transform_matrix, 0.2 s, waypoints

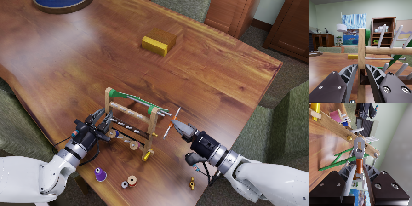R 459 55 177, 38 92 5, -24 5 97, 14. L 449 301 149, 97 -22 4, -22 -97 0, 16. Camera 84 6 804, 56 18 -81, 30 -95 0
right matrix: -0.891 -0.241 0.384 0.459 0.383 0.052 0.922 0.055 -0.242 0.969 0.046 0.177; gripper: 0.014
left matrix: -0.036 -0.223 0.974 0.449 0.008 -0.975 -0.223 0.301 0.999 -0.001 0.037 0.149; gripper: 0.016

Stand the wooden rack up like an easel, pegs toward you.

right matrix: -0.900 -0.244 0.362 0.456 0.365 0.031 0.930 0.073 -0.238 0.969 0.061 0.155; gripper: 0.000
left gripper: 0.000
